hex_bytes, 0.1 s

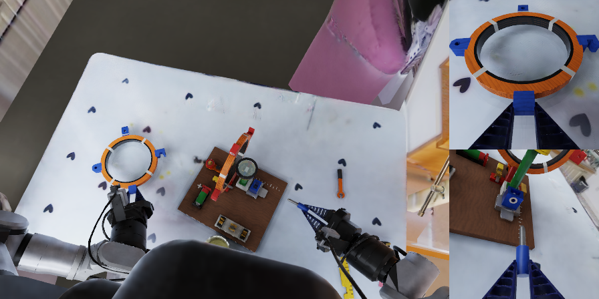R 230 827 146, -64 44 64, 42 -50 76, 15. L -279 870 206, -20 52 83, 97 0 24, 24. Camera 915, 0 93 37, 100 0 0

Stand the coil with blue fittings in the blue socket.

800800800800800800FFF8898547C18007A87C0FFF
